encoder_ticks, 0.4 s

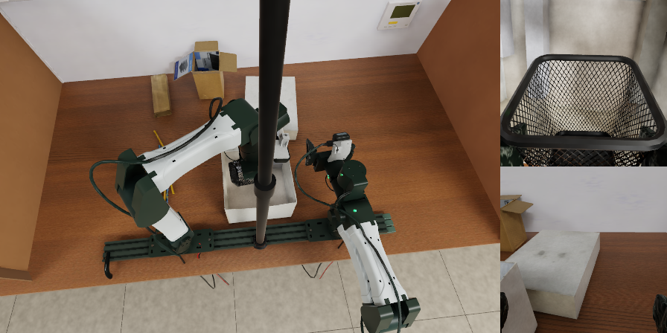R joints 6 0 0 -5 0 4, 240 -217 188, 99 12 -8, 12 -99 -5, 93. L joints -58 90 85 -79 -1 29, 162 2 210, 8 -8 -99, -99 -8 -8, 73. Camera -190 34 890, 46 -3 -89, -9 -100 -2
2121,2052,2047,1992,2043,2088,93,1392,3070,3011,1152,2034,2372,73

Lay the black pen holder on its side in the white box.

2121,2052,2047,1992,2043,2088,93,1354,3127,2924,1180,2030,2367,32
